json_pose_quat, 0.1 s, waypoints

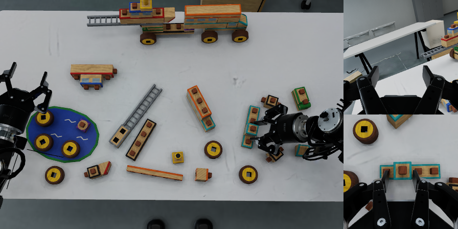R 372 -221 45, 13 47 -87, 96 -28 -1, 46. L 505 378 190, 97 -20 -11, -22 -93 -29, 73. Camera 166 21 1005, 26 0 -97, -1 -100 0
{"right": {"position": [0.372, -0.221, 0.045], "rotation": [0.155, -0.774, -0.580, -0.201], "gripper": 0.046}, "left": {"position": [0.505, 0.378, 0.190], "rotation": [0.031, -0.721, 0.184, -0.668], "gripper": 0.073}}

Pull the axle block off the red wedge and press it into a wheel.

{"right": {"position": [0.373, -0.220, 0.046], "rotation": [0.154, -0.771, -0.582, -0.206], "gripper": 0.047}, "left": {"position": [0.484, 0.374, 0.183], "rotation": [0.014, -0.731, 0.212, -0.648], "gripper": 0.069}}
